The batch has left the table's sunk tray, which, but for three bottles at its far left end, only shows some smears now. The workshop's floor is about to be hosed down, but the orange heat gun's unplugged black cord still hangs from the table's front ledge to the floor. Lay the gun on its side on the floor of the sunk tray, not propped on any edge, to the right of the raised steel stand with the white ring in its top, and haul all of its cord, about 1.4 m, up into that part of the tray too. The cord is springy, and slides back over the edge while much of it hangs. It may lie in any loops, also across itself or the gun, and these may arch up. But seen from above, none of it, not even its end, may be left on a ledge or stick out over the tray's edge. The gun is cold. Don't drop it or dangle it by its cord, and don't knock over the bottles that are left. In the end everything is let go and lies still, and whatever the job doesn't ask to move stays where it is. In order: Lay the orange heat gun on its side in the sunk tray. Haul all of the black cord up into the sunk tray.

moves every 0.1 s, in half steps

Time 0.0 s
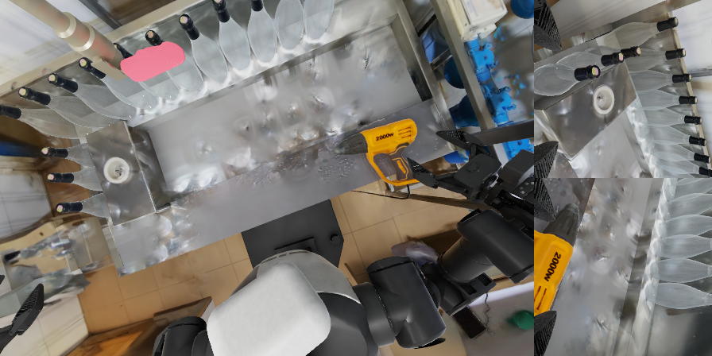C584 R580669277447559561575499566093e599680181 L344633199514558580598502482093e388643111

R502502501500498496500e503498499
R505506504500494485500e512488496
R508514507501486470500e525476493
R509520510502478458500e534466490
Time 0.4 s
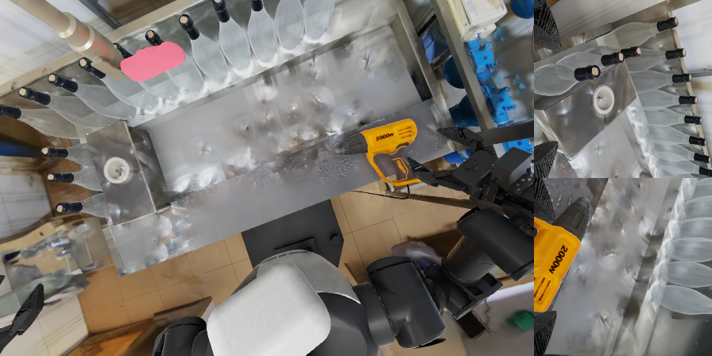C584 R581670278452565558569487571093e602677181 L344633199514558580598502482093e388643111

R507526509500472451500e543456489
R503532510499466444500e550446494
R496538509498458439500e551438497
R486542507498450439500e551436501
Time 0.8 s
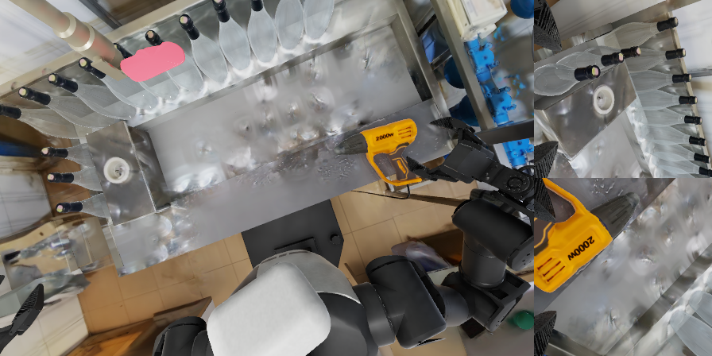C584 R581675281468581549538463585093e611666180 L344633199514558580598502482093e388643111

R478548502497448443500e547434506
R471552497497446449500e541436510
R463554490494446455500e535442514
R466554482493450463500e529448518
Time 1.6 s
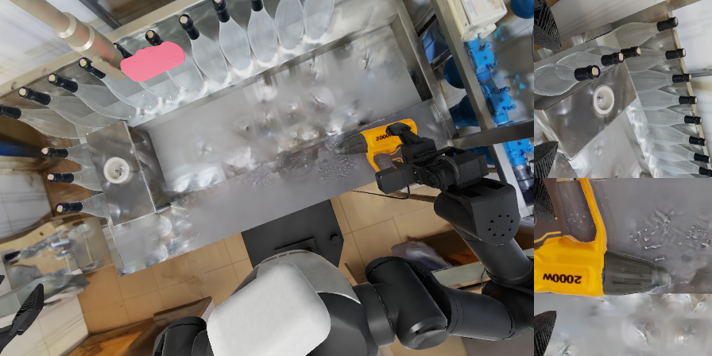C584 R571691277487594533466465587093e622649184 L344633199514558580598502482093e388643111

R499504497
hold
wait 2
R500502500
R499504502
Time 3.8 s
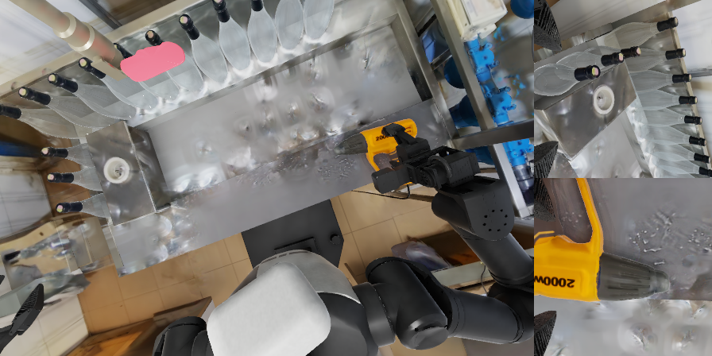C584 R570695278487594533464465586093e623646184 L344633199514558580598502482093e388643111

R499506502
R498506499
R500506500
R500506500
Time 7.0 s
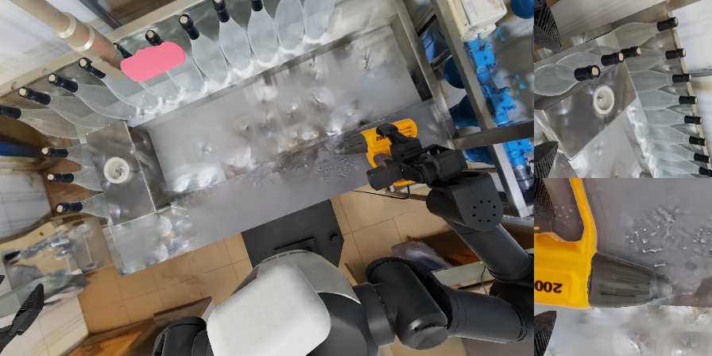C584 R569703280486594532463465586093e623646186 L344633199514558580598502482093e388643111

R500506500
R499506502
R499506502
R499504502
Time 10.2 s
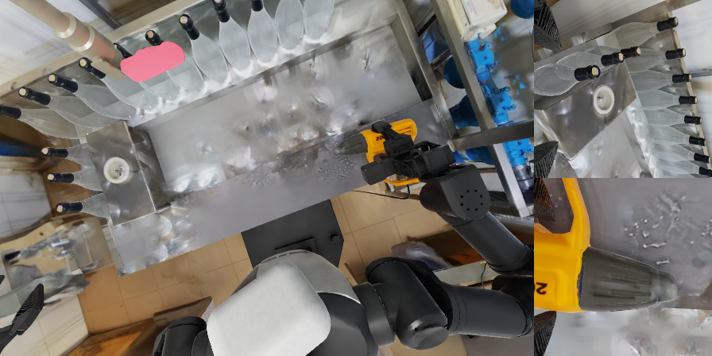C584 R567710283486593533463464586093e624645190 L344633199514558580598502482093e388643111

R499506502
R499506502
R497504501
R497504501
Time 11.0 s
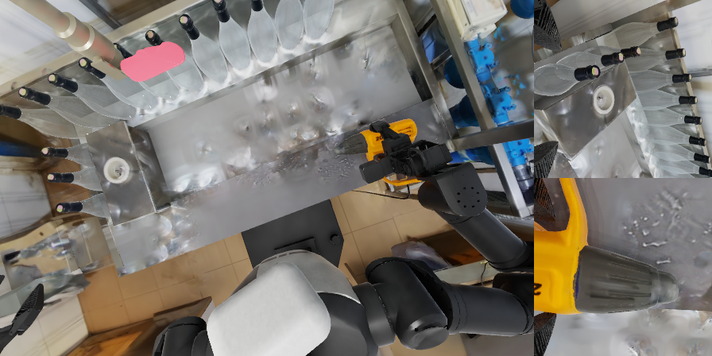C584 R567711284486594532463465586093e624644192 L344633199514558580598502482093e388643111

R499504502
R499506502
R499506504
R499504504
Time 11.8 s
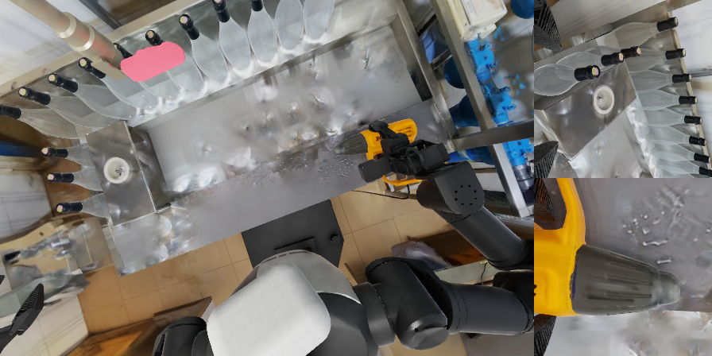C584 R567713284486594532463465586093e624644193 L344633199514558580598502482093e388643111

R499506504
R499506502
R499504502
R499504502
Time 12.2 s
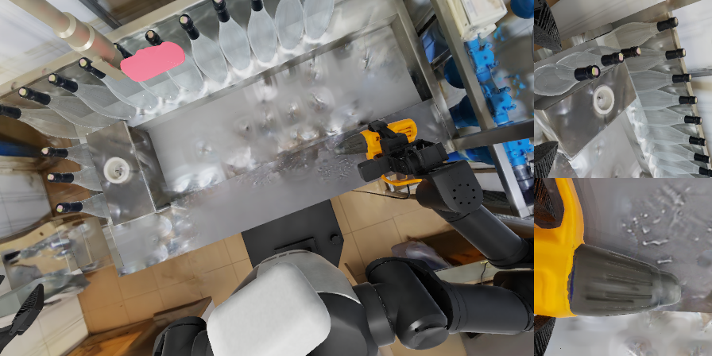C584 R566714285486594532463465586093e624644193 L344633199514558580598502482093e388643111

R499506502
R499506504
R499504502
R499504502
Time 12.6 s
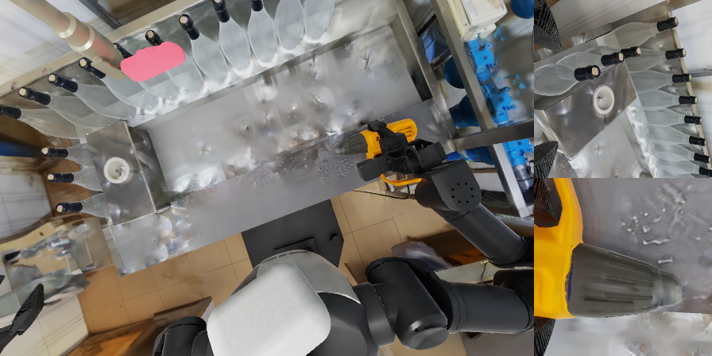C584 R566715285486594532463465586093e624644194 L344633199514558580598502482093e388643111

R499504502
R499506502
R499506502
R499506502
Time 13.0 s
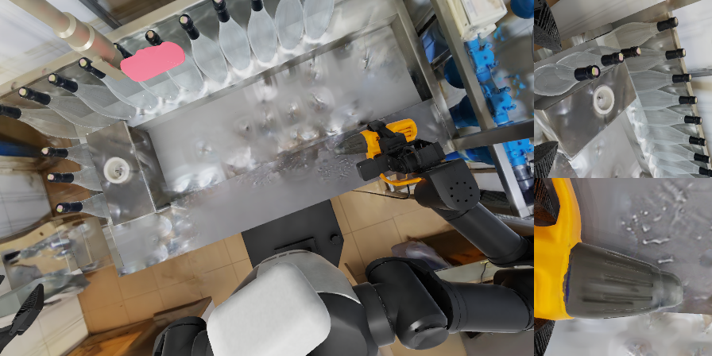C584 R566716285486594532463465586093e624644194 L344633199514558580598502482093e388643111

R499504502
R499504502
R499506502
R499508502
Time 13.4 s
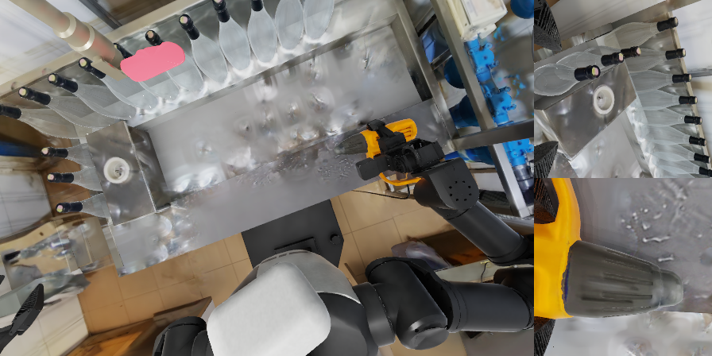C584 R566716286486593533463464586093e624644195 L344633199514558580598502482093e388643111

R500500500
R500500500
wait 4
R500498500
R500494500
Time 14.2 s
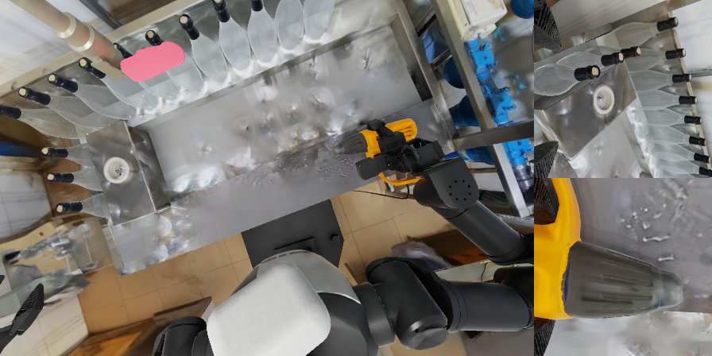C584 R566716286486594532463465586093e624644195 L344633199514558580598502482093e388643111

R500494500502500501460
R499494502502500501460
R499498502502500501460
R499498502500500500460
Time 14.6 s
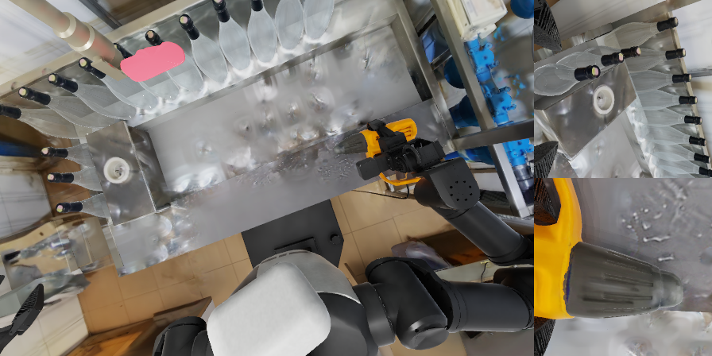C584 R566716286486594532463465586091e624644195 L344633199514558580598502482093e388643111

R497498501500500500460
hold
hold
R501484496
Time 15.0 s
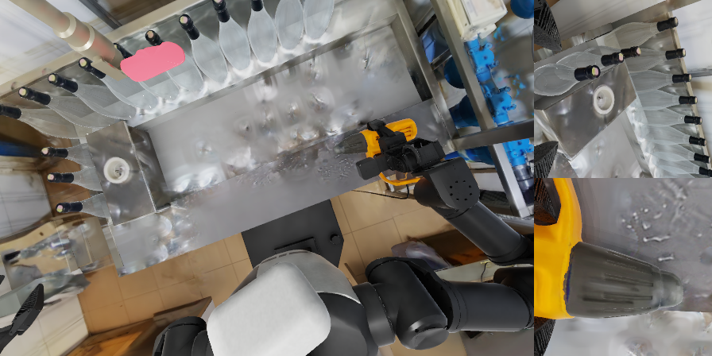C584 R566715286486594532463465586091e624644195 L344633199514558580598502482093e388643111

R503472493
R506436485502498501490
R508408480
R486410499504484500490
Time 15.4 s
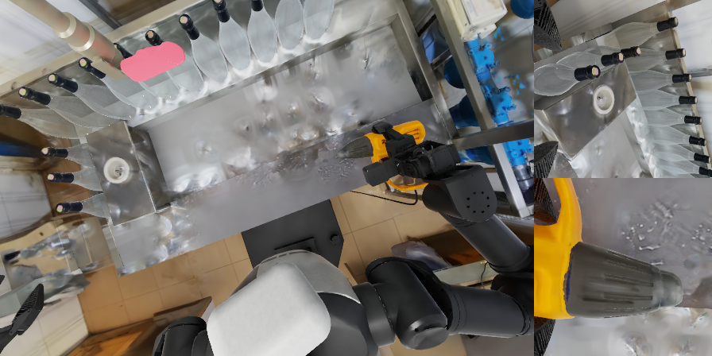C584 R566704281484594530460466585091e624645191 L344633199514558580598502482093e388643111

R463430517504472500490
R464456525504474500490
R477474525504482500490
R479484520503486499490
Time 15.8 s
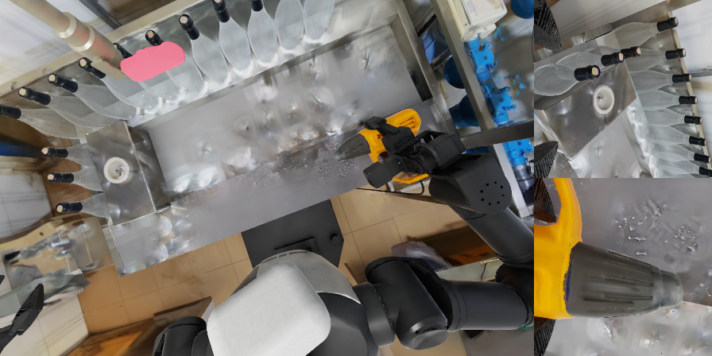C584 R559696284479594528447465577091e625642197 L344633199514558580598502482093e388643111

R477484519503484499490
R482488512500488500490
R483490515500490500490
R479488515501486498490
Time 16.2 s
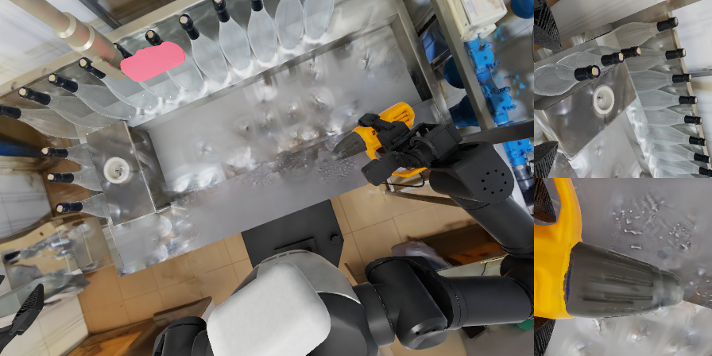C584 R555695286477594526440465572091e625640203 L344633199514558580598502482093e388643111

R476486518503484499490
R477486519502484501490
R483490515502490501490
R483488515502490501490
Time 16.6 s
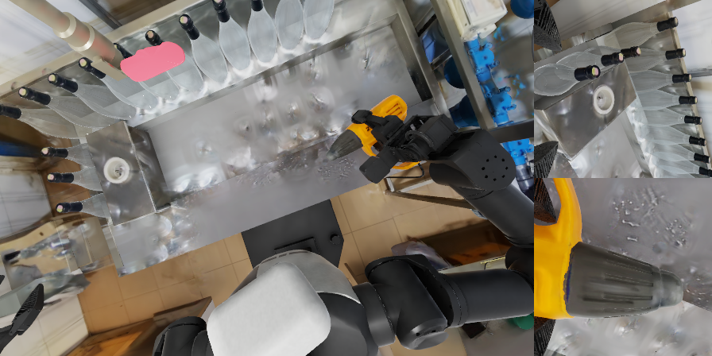C584 R551693288474594524433465565091e625636209 L344633199514558580598502482093e388643111

R479488515500486500490
R477486519501486498490
R477486519503486499490
R481488514502488501490
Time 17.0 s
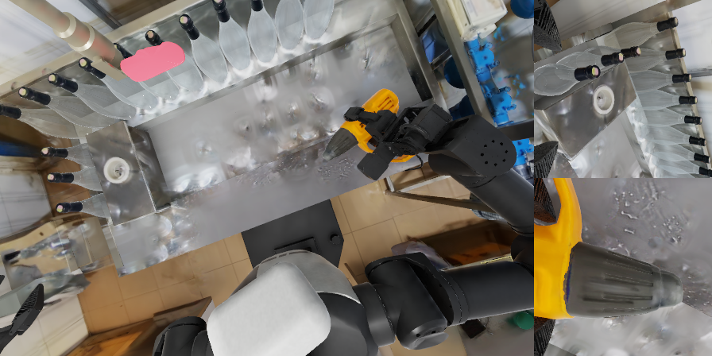C584 R546691291472594521426465558091e624632216 L344633199514558580598502482093e388643111

R485488516500490500490
R483488515500490500490
R481488516503488499490
R483490515503490499490
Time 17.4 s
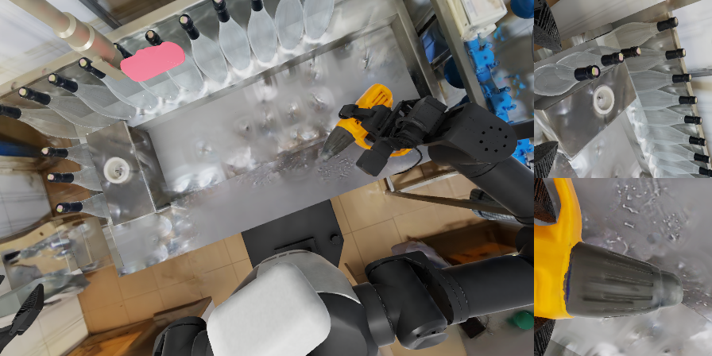C584 R543690292471594519422466552091e623628220 L344633199514558580598502482093e388643111

R486488514502490501490
R487488512502492501490
R491490512502494501490
R489492511502494501490
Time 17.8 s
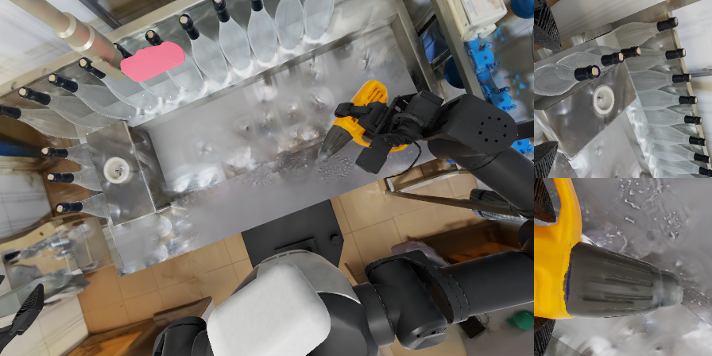C584 R540689294470594517419465547091e622626224 L344633199514558580598502482093e388643111

R491492512500494500490
R489490511
R491490512502496501490
R492492510502496501490
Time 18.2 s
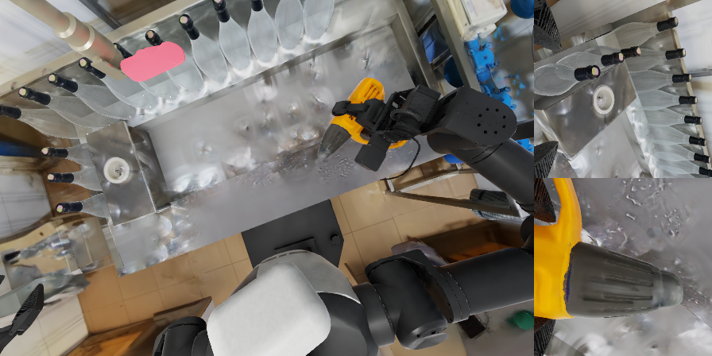C584 R538688295469594515417465544091e621623227 L344633199514558580598502482093e388643111

R493492508502496501490
R493492508
R493492508502496501490
R494492509
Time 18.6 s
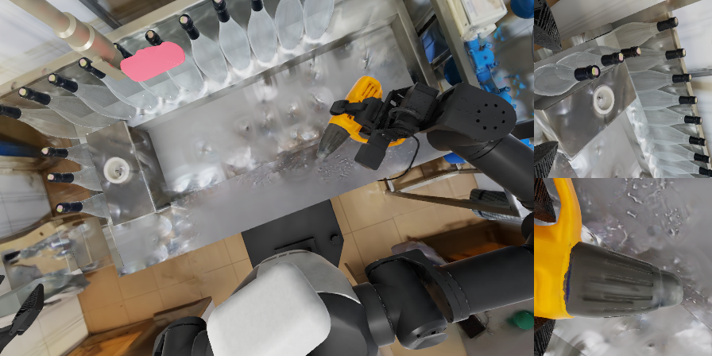C584 R537688295469594515416465542091e620622228 L344633199514558580598502482093e388643111

R494492509502496501490
R494494509
R494494509
R495494507500498500490
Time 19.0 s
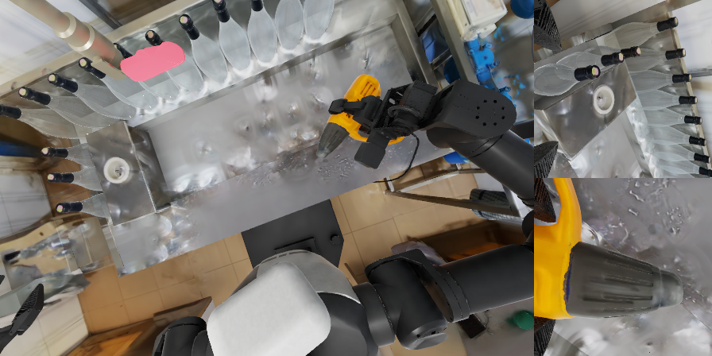C584 R536687296468594514415465540091e619621229 L344633199514558580598502482093e388643111

R495494507
R495494507502498501490
R493494506
R495494507500496500490
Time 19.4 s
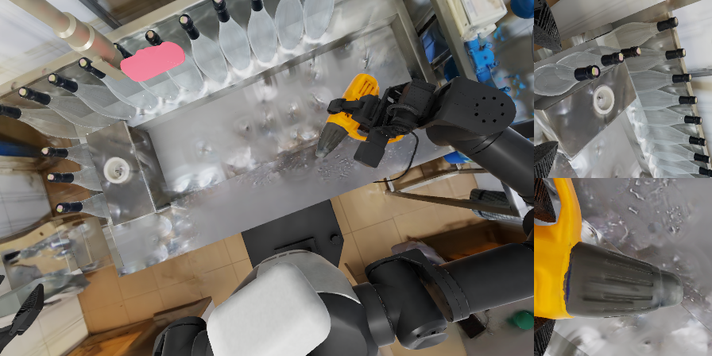C584 R535687296468594514415465539091e619620230 L344633199514558580598502482093e388643111

R495494507
R495494507
R496494505
R498496506
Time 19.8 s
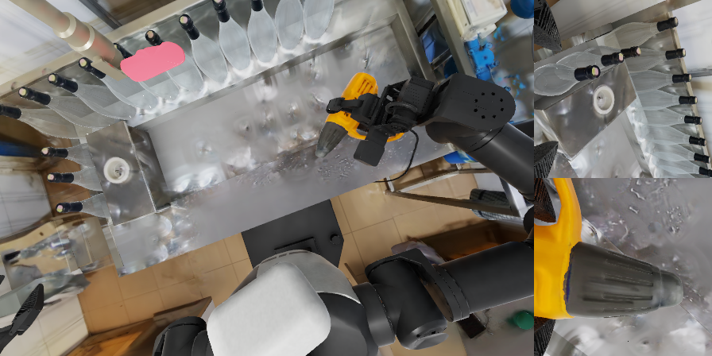C584 R535686297468594513414465538091e618619231 L344633199514558580598502482093e388643111

R498496506
R499496504
R499496504
R499496504
R499496504
R499496502
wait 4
R500502504503498499490e499498502
R501510520504496500490e494492510
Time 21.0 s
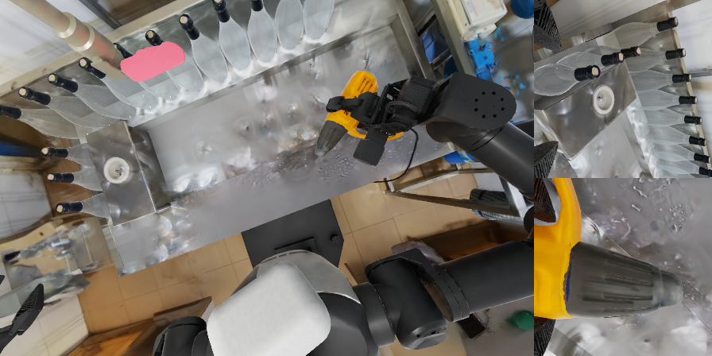C584 R534686298467593514414465537091e617618232 L344633199514558580598502482093e388643111

R500520539507494499490e484484524
R500532558508494497490e474478537
R499544566510490496490e466474549
R500552575511486494490e456474556
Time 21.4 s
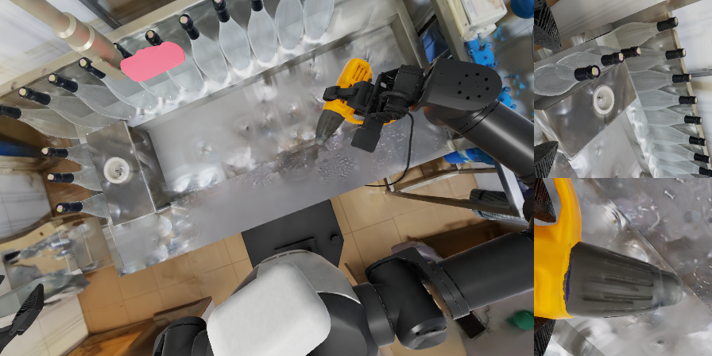C584 R533692310467593519411463528091e612614240 L344633199514558580598502482093e388643111

R500560575512482492490e445474562
R496568574510478491490e434478568
R494574562506472490490e422484570
R494578553504470491490e414494569
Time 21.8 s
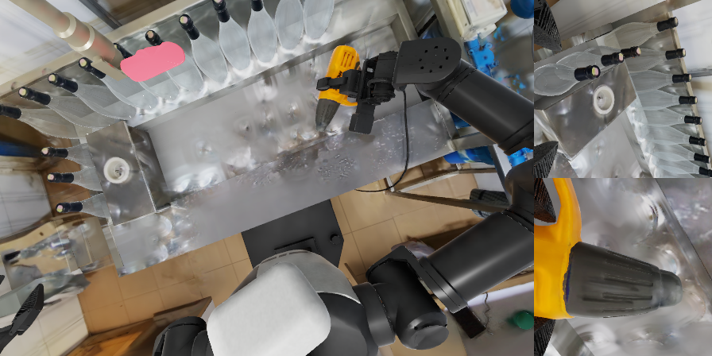C584 R530704323467592520407465508091e598610253 L344633199514558580598502482093e388643111

R492580542502470490490e409502565
R490578530497468490490e403512560
R486572514493468491490e399520554
R484566507493470491490e401526544
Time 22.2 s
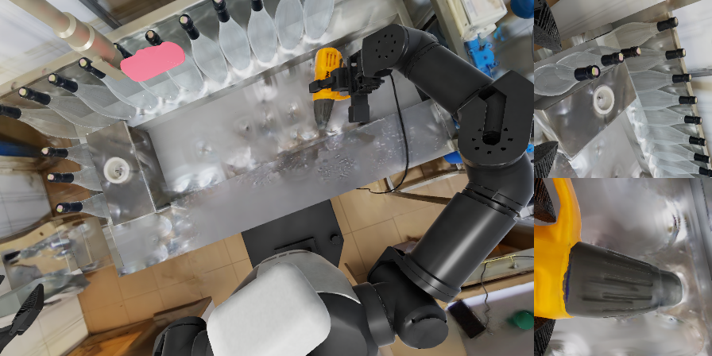C584 R526718328468594510406469486091e579612265 L344633199514558580598502482093e388643111

R482558497491472490490e404530535
R481550488490476492490e410534526
R478540485490480494490e420534518
R481532482490484494490e428534512
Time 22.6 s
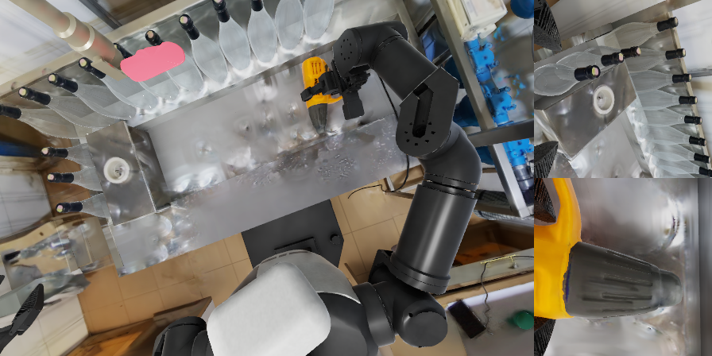C584 R520726324471596497409471472091e562618270 L344633199514558580598502482093e388643111

R484526487491488494490e439530506
R489518489495492496490e455522504
R498512495497496497490e476512501
R505506498e491508501
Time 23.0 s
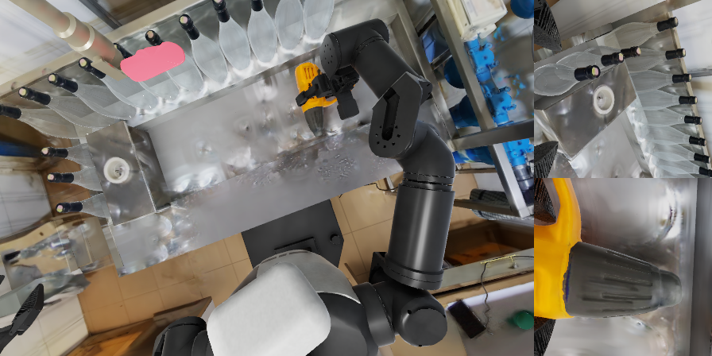C584 R517728322472596491410471468091e554622270 L344633199514558580598502482093e388643111

R507504503
R506502502
R507502503
R507502503
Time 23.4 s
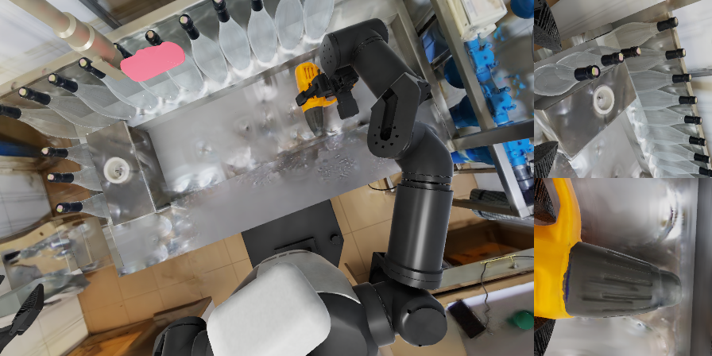C584 R517729322472596492410471468091e553622270 L344633199514558580598502482093e388643111

R506502502
hold
hold
hold
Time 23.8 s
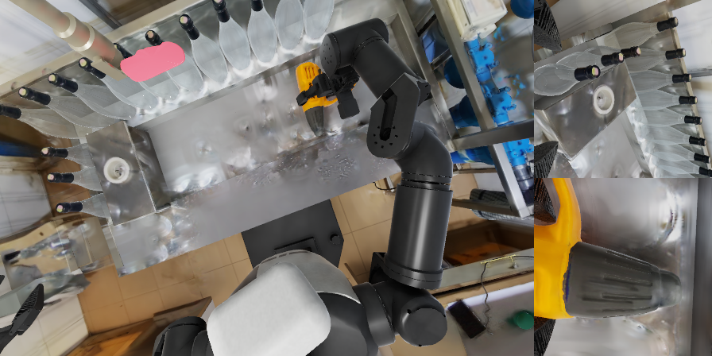C584 R518729322473596492410472468091e553622270 L344633199514558580598502482093e388643111

hold
hold
hold
hold
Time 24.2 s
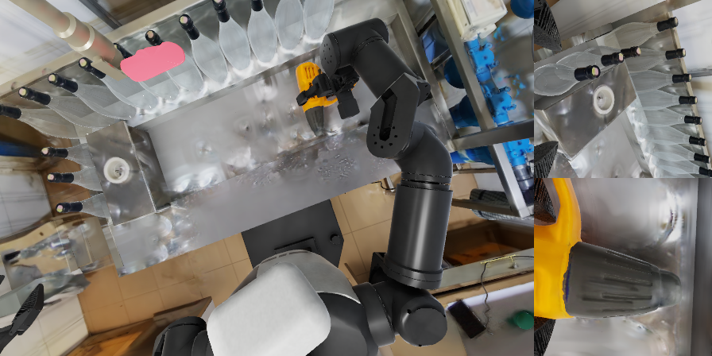C584 R518729322473596492410472468091e553622270 L344633199514558580598502482093e388643111

hold
hold
hold
hold
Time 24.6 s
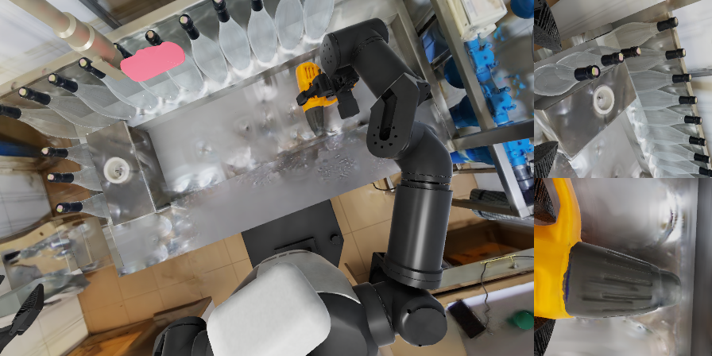C584 R518729322473596492410472468091e553622270 L344633199514558580598502482093e388643111

hold
hold
hold
hold
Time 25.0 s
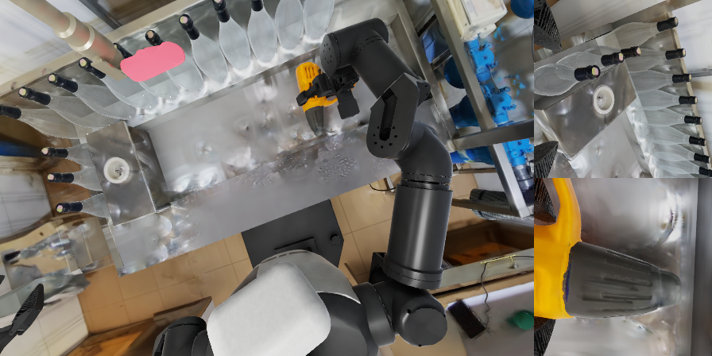C584 R518729322473596492410472468091e553622270 L344633199514558580598502482093e388643111

hold
hold
hold
hold
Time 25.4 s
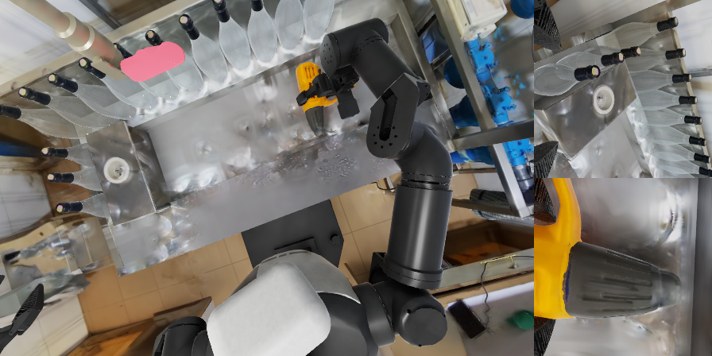C584 R518729322473596492410472468091e553622270 L344633199514558580598502482093e388643111

hold
hold
hold
hold
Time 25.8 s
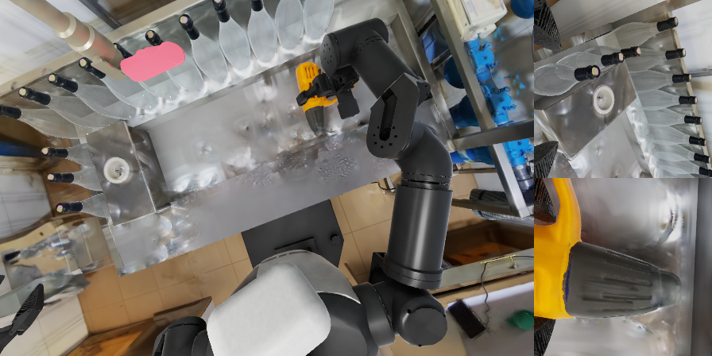C584 R518729322473596492410472468091e553622270 L344633199514558580598502482093e388643111

hold
hold
hold
hold
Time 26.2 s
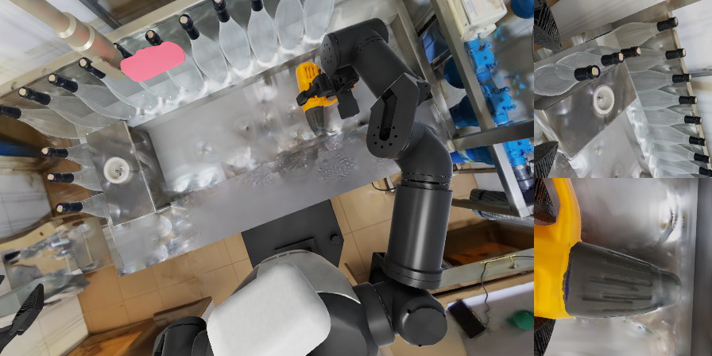C584 R518729322473596492410472468091e553622270 L344633199514558580598502482093e388643111

hold
hold
hold
hold
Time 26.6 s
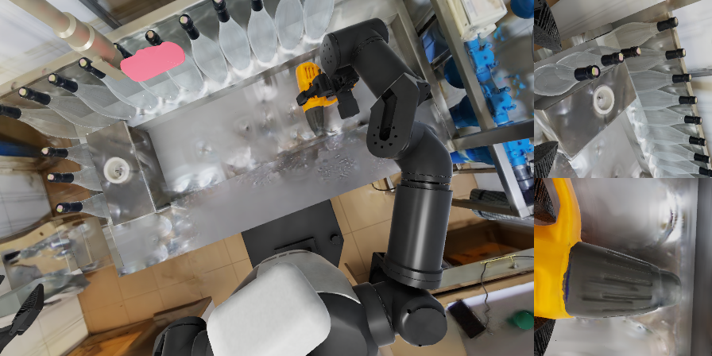C584 R518729322473596492410472468091e553622270 L344633199514558580598502482093e388643111

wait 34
R500502500
R500504500
R500506500
R500506500
R500506500
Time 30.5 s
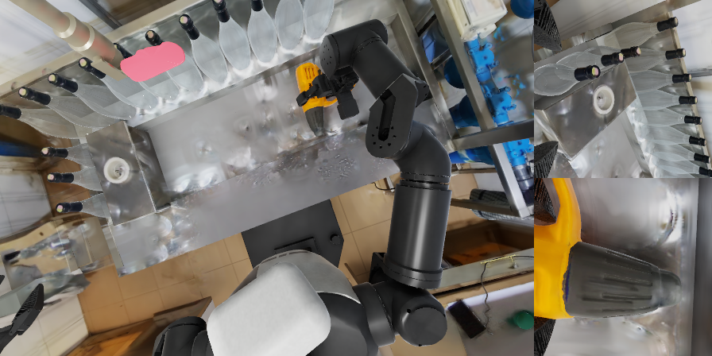C584 R518730322473596492410472468091e553623270 L344633199514558580598502482093e388643111

R500506500
R500504500
R500504500
R501504503
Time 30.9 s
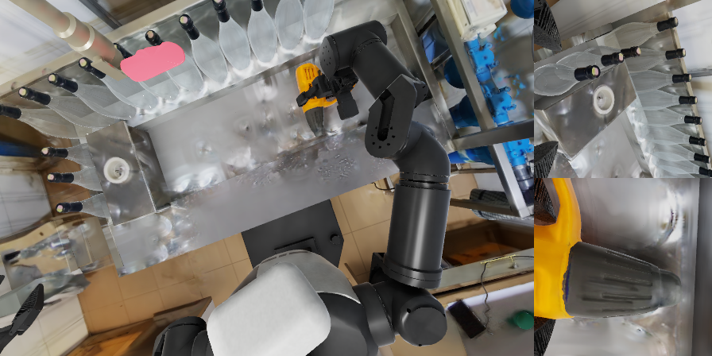C584 R518731322473596492410472468091e553624270 L344633199514558580598502482093e388643111

R502506501
R500506500
R500506500
R500506500
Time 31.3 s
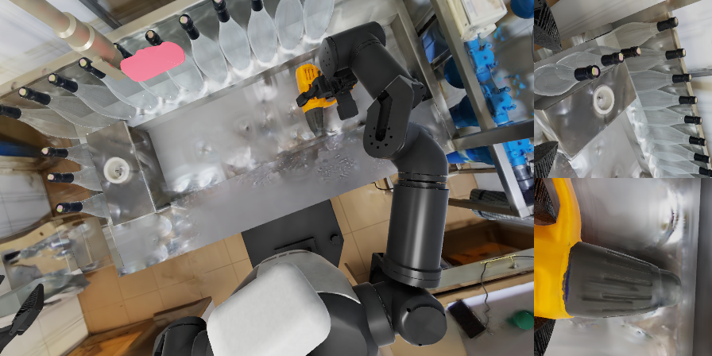C584 R518732322473596492410472468091e552624270 L344633199514558580598502482093e388643111

hold
R500504500
R499504502
R500504500
